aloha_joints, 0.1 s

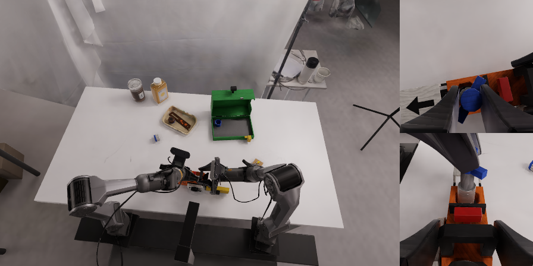R joints 41 104 -27 -69 -55 21, 201 -20 100, 9 89 -44, 100 -10 0, 52. L joints -67 82 -51 34 47 -71, 206 55 143, 50 -14 -85, -28 -96 -1, 19. Camera -150 -30 1059, 51 2 -86, 6 -100 1
[-1.176, 1.427, -0.886, 0.600, 0.812, -1.245, 0.19, 0.720, 1.807, -0.470, -1.210, -0.960, 0.365, 0.52]

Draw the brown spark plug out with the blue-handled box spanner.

[-1.091, 1.330, -0.858, 0.468, 0.713, -0.863, 0.00, 0.722, 1.802, -0.467, -1.213, -0.942, 0.371, 0.11]
